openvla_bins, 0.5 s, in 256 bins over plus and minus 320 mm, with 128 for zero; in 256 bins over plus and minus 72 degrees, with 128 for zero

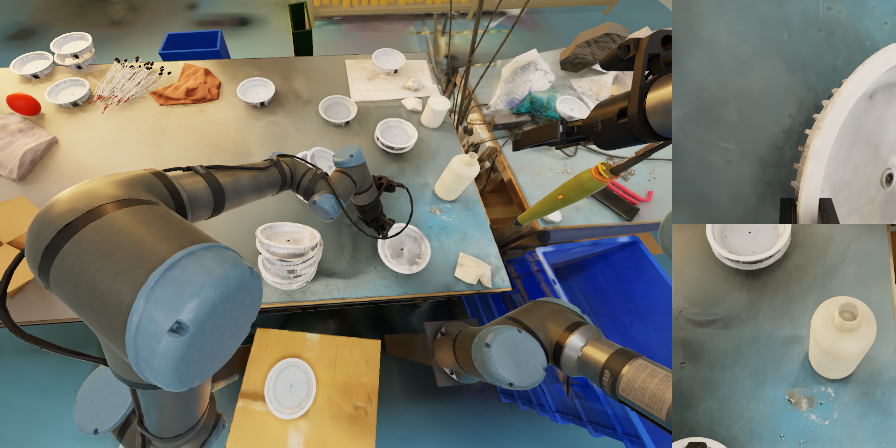R 387 -153 463, -10 -7 99, 99 -6 9, 87. L 155 34 783, 43 64 64, 67 25 -70, 12. Camera 766, 4 -42 -91

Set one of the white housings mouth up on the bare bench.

128 128 128 128 128 128 253 128 129 130 128 128 128 0
